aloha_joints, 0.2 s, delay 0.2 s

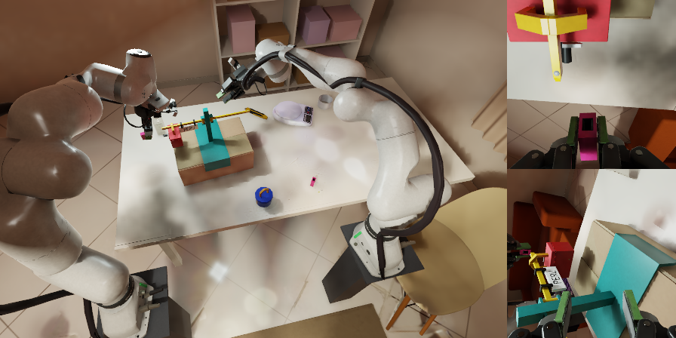R joints 4 53 30 -64 41 119 -22, 682 -2 271, -15 85 -50, 35 -43 -83, 50. L joints -33 4 11 -113 11 111 59, 521 323 281, -3 23 -97, -99 -12 0, 17. Camera -306 84 1084, 57 -13 -81, -23 -97 0
[-0.568, 0.077, 0.195, -1.975, 0.197, 1.939, 1.030, 0.20, 0.068, 0.918, 0.530, -1.117, 0.719, 2.085, -0.383, 0.58]

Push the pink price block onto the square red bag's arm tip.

[-0.579, 0.173, 0.180, -1.866, 0.211, 1.906, 1.032, 0.00, 0.068, 0.918, 0.530, -1.117, 0.719, 2.085, -0.383, 0.59]
